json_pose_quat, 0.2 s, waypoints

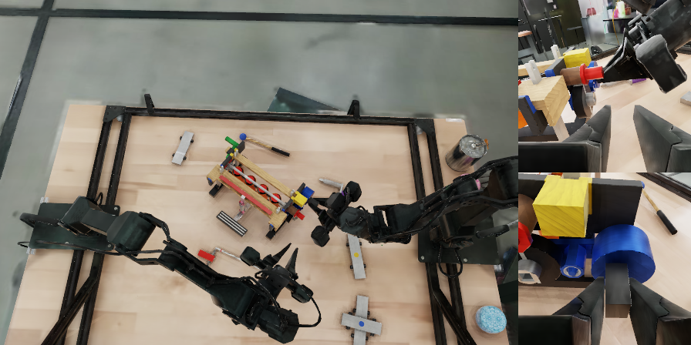R 69 -122 77, 53 69 -49, 81 -58 6, 14. L -63 -58 104, 86 -50 -13, -52 -83 -19, 15. Camera -305 29 1070, 42 0 -91, 3 -100 2
{"right": {"position": [0.069, -0.122, 0.077], "rotation": [0.206, -0.763, -0.406, -0.459], "gripper": 0.014}, "left": {"position": [-0.063, -0.058, 0.104], "rotation": [0.111, 0.703, -0.265, 0.650], "gripper": 0.015}}

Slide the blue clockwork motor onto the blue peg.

{"right": {"rotation": [0.208, -0.763, -0.405, -0.459], "gripper": 0.029}, "left": {"position": [-0.063, -0.059, 0.104], "gripper": 0.014}}
